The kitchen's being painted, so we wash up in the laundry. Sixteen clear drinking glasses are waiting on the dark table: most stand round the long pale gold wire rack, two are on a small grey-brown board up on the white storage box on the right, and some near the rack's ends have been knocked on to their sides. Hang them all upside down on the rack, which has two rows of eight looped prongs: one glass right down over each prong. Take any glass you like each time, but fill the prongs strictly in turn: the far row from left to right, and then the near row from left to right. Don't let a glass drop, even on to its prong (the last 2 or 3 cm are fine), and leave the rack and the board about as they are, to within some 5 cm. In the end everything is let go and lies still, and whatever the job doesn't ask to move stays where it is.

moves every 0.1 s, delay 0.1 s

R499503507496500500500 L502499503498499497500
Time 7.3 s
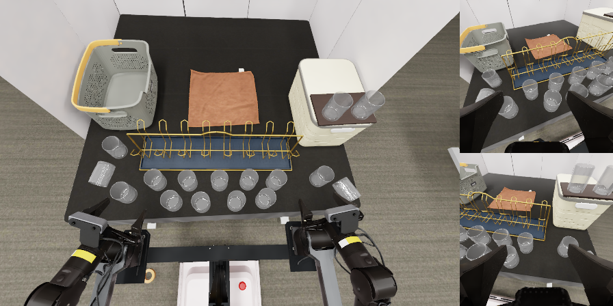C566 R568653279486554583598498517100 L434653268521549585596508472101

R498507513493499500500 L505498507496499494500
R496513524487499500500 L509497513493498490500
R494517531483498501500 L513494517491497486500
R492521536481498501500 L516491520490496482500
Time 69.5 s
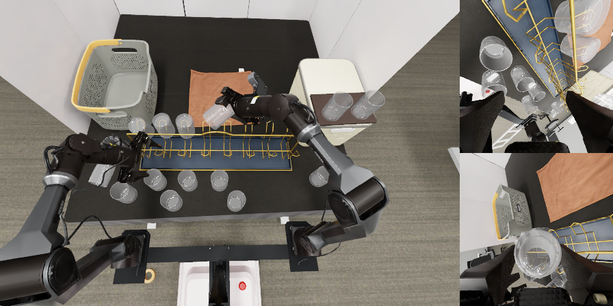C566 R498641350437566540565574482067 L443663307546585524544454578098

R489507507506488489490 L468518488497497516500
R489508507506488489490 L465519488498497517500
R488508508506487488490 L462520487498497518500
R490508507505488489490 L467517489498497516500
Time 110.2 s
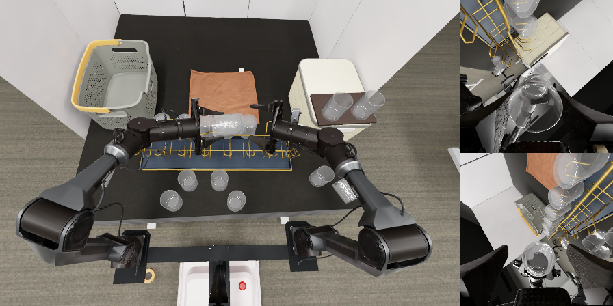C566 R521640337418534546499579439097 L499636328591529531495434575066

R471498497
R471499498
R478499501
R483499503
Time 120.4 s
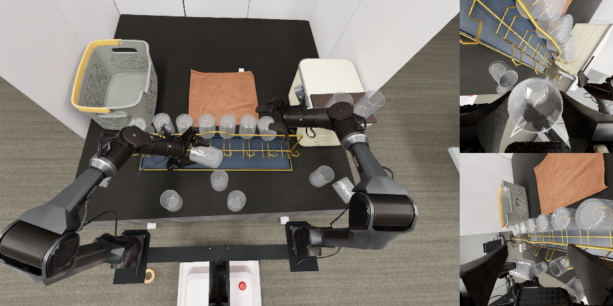C566 R531646344422555531553584486098 L484656313572567520550430551067

R488488484484512517500 L509460521495493474490
R487488485485512517500 L510459521495493473490
R486488486485512518500 L512459521495493473490
R484488485485511518500 L514458522495493473490
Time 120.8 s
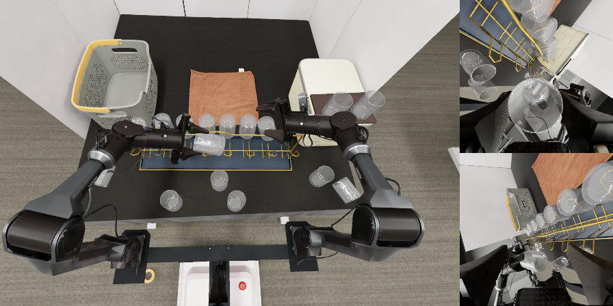C566 R529642340418547533537587467098 L485649319582552523530426561067

R482489486485510517500 L520460519497494476490
R482491488487509515500 L523464515499495480490
R484492490489508512500 L523467512500497484490
R489495493492505508500 L517472507502499488490
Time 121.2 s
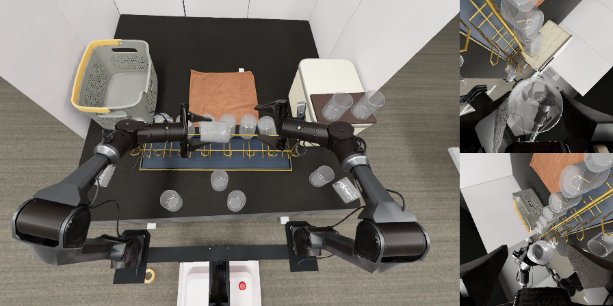C566 R525638336416537539514585450098 L490643327590533528506428569067

R488496495494503506500 L510476504503500492490
R486498495495502505500 L505479501504500494490
R485498495496501505500 L504479501504500495490
R486498496496501504500 L503479500504500495490
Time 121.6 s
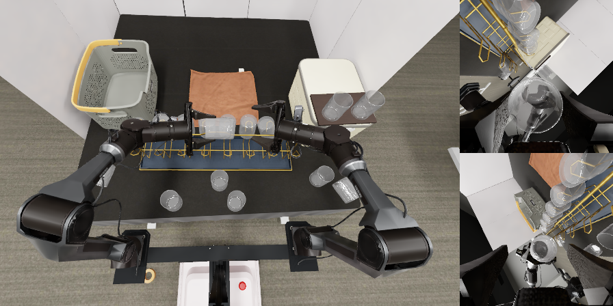C566 R521637335415534541506583445098 L493642328591530529502428570067

R488499496496501504500 L503480500504501495490
R488499496496501503500 L503482499504501496490
R488499496496501503500 L502486498503501497490
R489499496497501503500 L502491497502501498490
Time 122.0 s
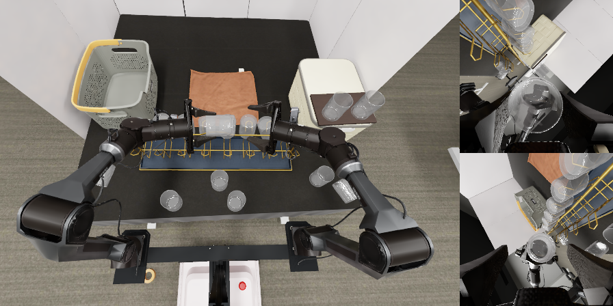C566 R518636334415532542503582442098 L493639329591527530499427568067

R492499497498500503500 L501495497
R495500497 L501497498
R496500497
R496501497
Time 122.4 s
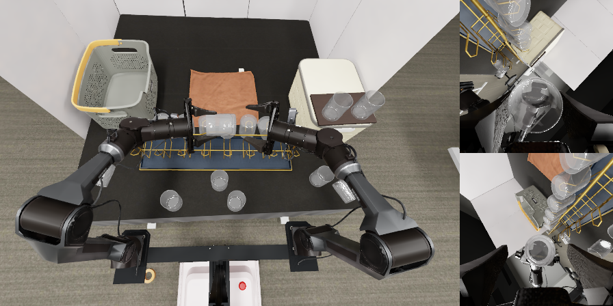C566 R517636334415531543500581441098 L494637328592525530499426567067

R496501497
R496501497
R497501498
R498501499
hold
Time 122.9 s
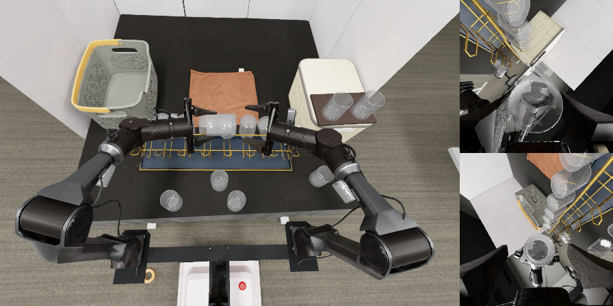C566 R516636333415531542500581441098 L494637328592525530499426567067

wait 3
R488503501499500499500
R476505502499501499500
R470505504
R469503507499504500500
R476500508500504501500
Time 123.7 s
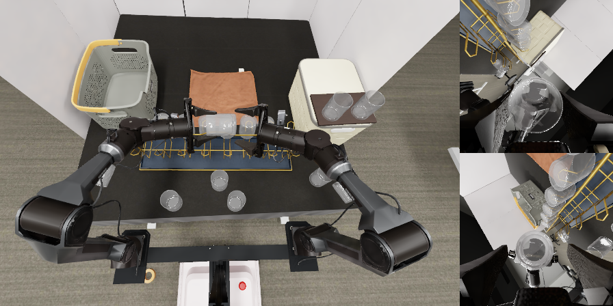C566 R509638332414532540502580440098 L494637328592525530499426567067

R481499507500503501500
R490498506500502500460
R496497506501502500460
R499497505500502500473
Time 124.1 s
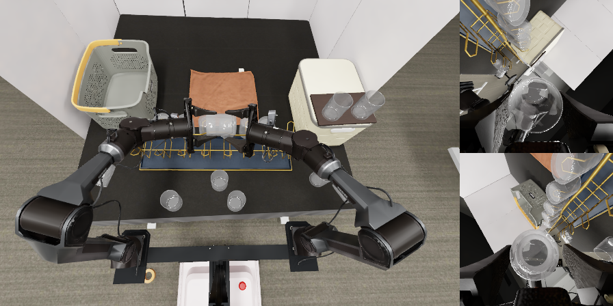C566 R502639333415532542501580440083 L494637328592525530499426567067

R500500503500501500490
R500500503500501500490
R500500503500501500490
R500500503 L499500500500500500527
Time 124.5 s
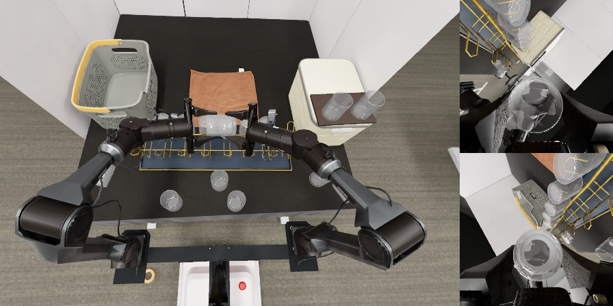C566 R502638333415532543500580440067 L494637328592526530499426567067

R500500502 L499500500499500500527
L499501500499500500517
R500494499 L499508501
R500494498 L499509501
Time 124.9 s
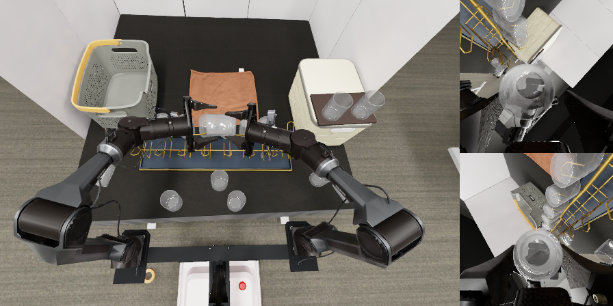C566 R502640334416533543500580440067 L494634328593523530498425566092

R500494498 L499509501
R500494499 L499508501
R509495498 L491508501
R518496498 L483507501
R529498499501499498490 L476506500
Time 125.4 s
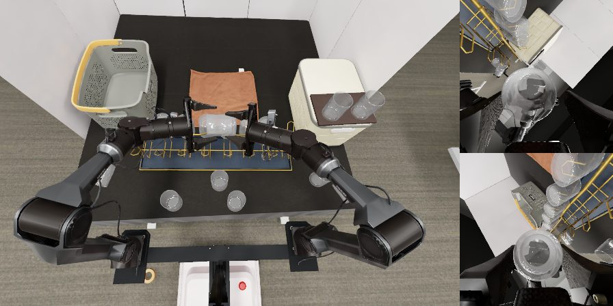C566 R503639334416532543500580440067 L493635328592524530498426567092

R535503501502499495490 L473504500
R540507503503497489490 L471502498499498504500
R542510505504497484490 L470501497497495507500
R529508503503497487490 L480500497498496506500
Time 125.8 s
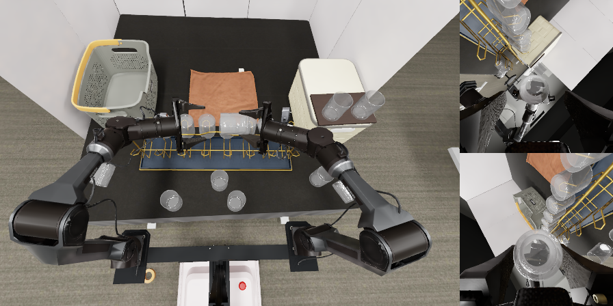C566 R513638335417534543503581442067 L485636329592525530498426568092

R526506506504497485490 L483500497496493508506
R527506509505497482490 L482501499495490510506
R530507511505497479490 L490501501494489510500
R532511514505497477490 L500501503494489510500
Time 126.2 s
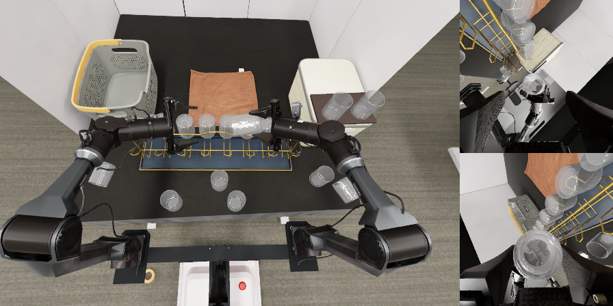C566 R523640337423547542522583448067 L479636327586536535499430572097

R531513515504497477490 L503500503497492507500
R531513515504497477490 L503497502500495503500
R531512516504497476490 L500496502502498501500
R532511517504498476490 L499496502
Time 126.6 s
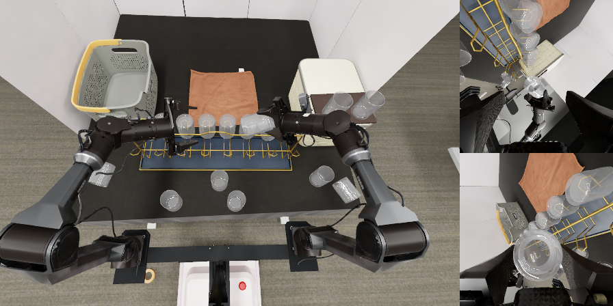C566 R531642340434563541545577456067 L479637328581543539498435576097

R532510517504498476490 L500496502
R532510518504498476490 L500496502
R532509518504497476490 L500496502
R531508519504497476490 L500497501
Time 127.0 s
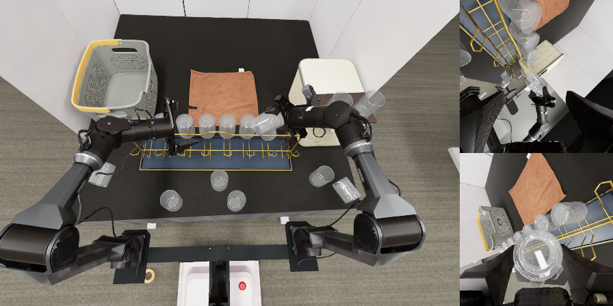C566 R540645344450575542566565462067 L479637328581543540498435576097

R531508519504497476490 L500498501
R531507519504497476490
R530507519504497476490
R530507520504497476490
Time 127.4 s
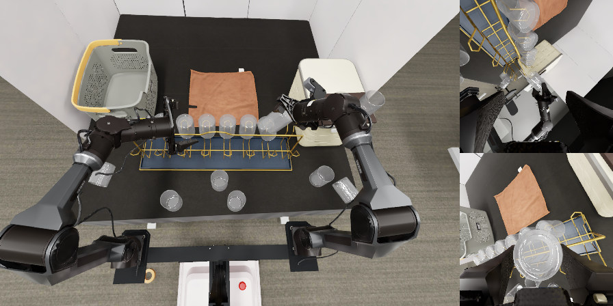C566 R548647349466583543580550467067 L479637328581543540498434575097

R530508520504496475490
R529508520504496475490
R521506516504497482490
R518506515503497484490
